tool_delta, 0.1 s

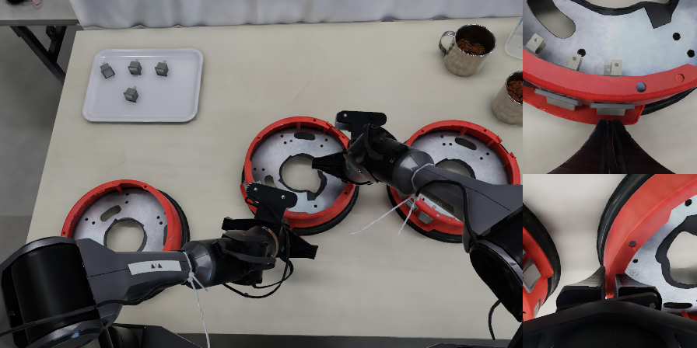R 126 790 331, 3 96 27, -99 0 11, 8. L -22 794 221, 17 89 42, 94 -2 -34, 1. Camera 853, -6 92 39, 100 7 0

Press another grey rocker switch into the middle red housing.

R511499507501504499492 L500499499500500500499
